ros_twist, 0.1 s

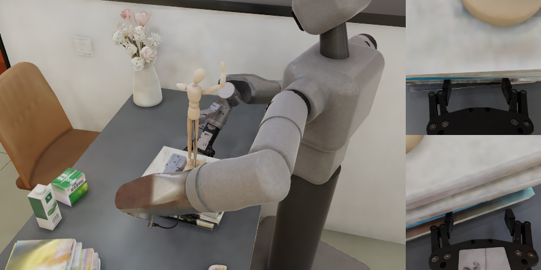R 303 203 68, -1 77 -64, 100 1 0, 70. L 211 385 73, 20 -64 -74, -96 -30 -1, 70. Camera -317 921 892, 50 -62 -60, -78 -63 0

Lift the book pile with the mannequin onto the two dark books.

right_twist: {linear: {x: 0.027, y: -0.018, z: 0.001}, angular: {x: 0.00, y: -0.04, z: -0.05}}
right_gripper: {position: 0.070}
left_twist: {linear: {x: 0.001, y: 0.028, z: -0.002}, angular: {x: 0.03, y: 0.00, z: 0.06}}
left_gripper: {position: 0.070}
